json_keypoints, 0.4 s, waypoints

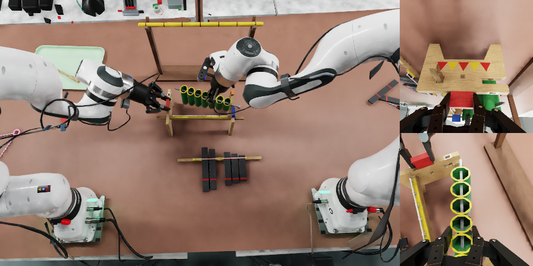R 410 -24 155, 10 30 -95, 93 -36 -2, 39. L 384 155 149, -3 -71 -70, 100 -4 0, 41. Camera -90 16 1039, 36 1 -93, -3 -100 -2
{"right": {"points": [398.0, -60.4, 268.8, 382.4, -13.3, 155.6, 437.4, -34.8, 154.5]}, "left": {"points": [387.7, 239.6, 233.6, 414.2, 153.3, 148.8, 353.3, 155.9, 149.1]}}

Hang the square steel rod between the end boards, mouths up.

{"right": {"points": [392.5, -50.5, 241.6, 392.1, -13.9, 126.9, 411.0, -20.4, 126.5]}, "left": {"points": [387.8, 239.6, 233.6, 393.9, 154.2, 148.9, 373.6, 155.1, 149.0]}}
